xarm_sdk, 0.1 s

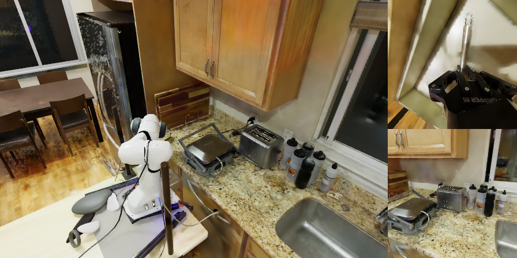R 143 529 -292, -17 -15 -97, 81 54 -23, 18. Camera -319 -803 1060, 51 67 -55, 80 -60 0
arm.set_servo_cartesian([142.8, 528.8, -291.9, -166.9, 1.8, 124.4])
arm.set_gripper_position(183)

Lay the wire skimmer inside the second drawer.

arm.set_servo_cartesian([141.5, 529.5, -290.1, -166.9, 1.8, 124.4])
arm.set_gripper_position(1)
